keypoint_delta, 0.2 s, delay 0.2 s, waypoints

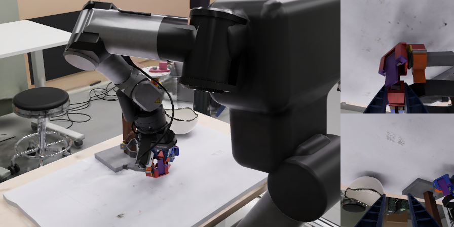R 166 609 1432, -48 85 21, -39 1 -92, 33. L -27 678 1246, 17 92 35, -95 6 31, 22. Camera 768, 0 40 92, 100 0 0

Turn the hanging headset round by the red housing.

R500500499499500501499501501 L482499504531500484487503492
